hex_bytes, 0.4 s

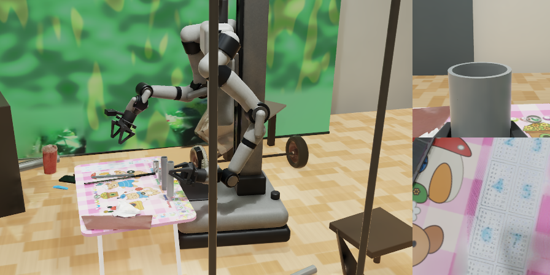R -395 721 1964, -48 82 -30, -52 0 85, 89. L -134 738 1648, -93 -26 -25, -26 0 97, 27. Base. Camera 857, 0 34 94, 100 0 0

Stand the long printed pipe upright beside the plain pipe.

8008008008008008000217837E77DB8007E2808FFF800800800
